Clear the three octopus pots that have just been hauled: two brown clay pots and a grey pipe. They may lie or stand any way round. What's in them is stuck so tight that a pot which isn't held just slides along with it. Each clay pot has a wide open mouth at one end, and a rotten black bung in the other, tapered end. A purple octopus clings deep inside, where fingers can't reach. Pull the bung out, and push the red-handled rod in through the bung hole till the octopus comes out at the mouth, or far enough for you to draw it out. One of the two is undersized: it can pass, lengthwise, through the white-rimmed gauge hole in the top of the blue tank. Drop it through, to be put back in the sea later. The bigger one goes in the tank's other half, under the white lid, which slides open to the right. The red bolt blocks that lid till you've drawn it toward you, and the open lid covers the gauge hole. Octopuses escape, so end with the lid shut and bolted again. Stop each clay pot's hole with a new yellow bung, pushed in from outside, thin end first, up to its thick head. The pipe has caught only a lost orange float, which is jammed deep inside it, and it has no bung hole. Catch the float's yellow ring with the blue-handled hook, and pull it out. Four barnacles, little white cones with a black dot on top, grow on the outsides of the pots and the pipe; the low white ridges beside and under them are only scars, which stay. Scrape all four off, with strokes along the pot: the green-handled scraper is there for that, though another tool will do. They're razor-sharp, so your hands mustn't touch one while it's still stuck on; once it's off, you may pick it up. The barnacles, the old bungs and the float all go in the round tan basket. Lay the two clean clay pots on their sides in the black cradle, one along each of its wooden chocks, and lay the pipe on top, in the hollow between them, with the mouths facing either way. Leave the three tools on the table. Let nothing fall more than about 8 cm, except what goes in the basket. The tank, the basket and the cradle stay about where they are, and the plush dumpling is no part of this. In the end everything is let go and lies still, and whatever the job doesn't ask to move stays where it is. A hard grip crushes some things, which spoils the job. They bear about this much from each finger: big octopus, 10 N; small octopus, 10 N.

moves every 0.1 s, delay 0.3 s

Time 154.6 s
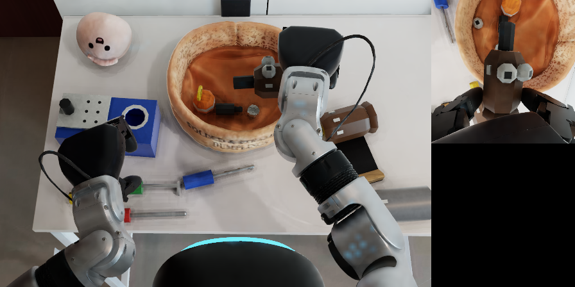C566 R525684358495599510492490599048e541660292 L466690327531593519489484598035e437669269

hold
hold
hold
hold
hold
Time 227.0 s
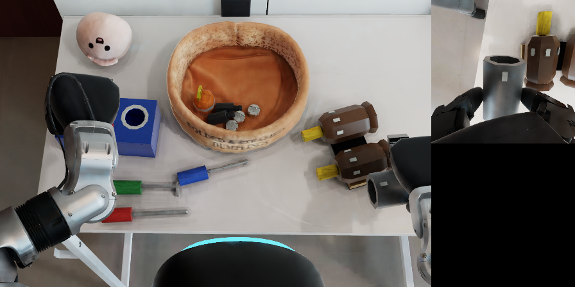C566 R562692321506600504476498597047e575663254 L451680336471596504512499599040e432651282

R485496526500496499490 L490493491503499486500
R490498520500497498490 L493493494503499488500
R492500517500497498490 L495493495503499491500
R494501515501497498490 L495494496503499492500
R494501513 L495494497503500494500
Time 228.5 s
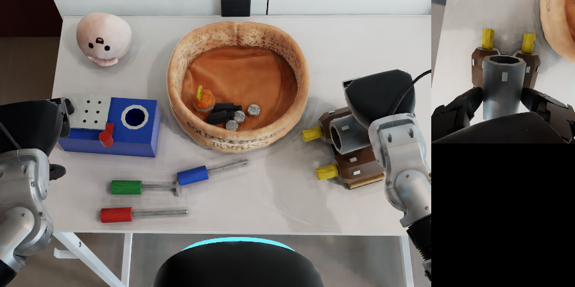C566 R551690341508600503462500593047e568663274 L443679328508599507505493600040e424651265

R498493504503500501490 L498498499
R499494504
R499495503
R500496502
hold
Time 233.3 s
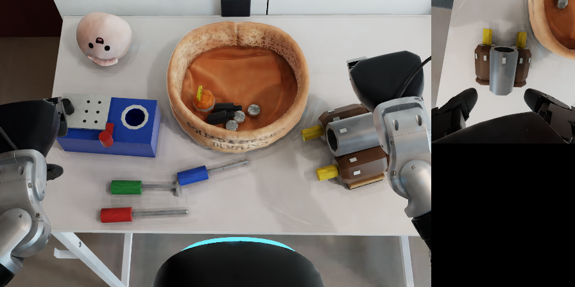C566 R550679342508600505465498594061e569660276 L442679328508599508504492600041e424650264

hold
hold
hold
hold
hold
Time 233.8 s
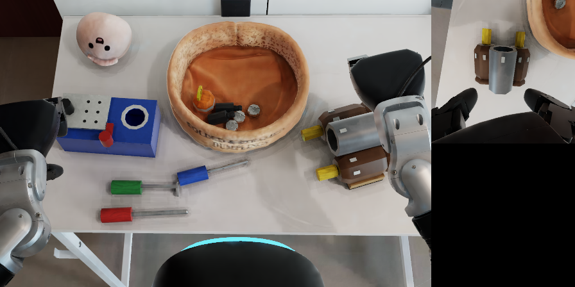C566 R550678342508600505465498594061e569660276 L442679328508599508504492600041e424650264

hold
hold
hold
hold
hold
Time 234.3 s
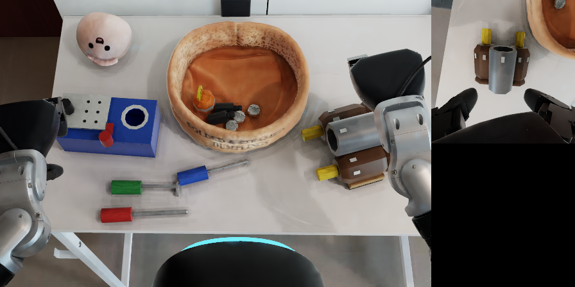C566 R550678342508600506465498594061e569660276 L442679328508599508504492600041e424650264

hold
hold
hold
hold
hold
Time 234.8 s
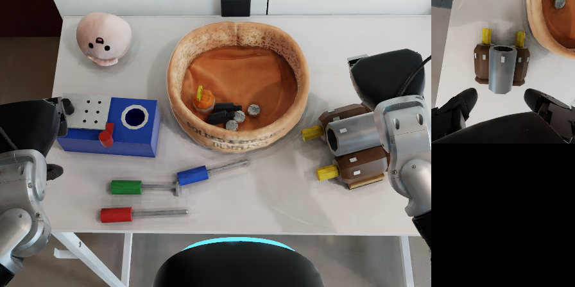C566 R550678342508600506465498594061e569660276 L442679328508599508504492600041e424650264

done
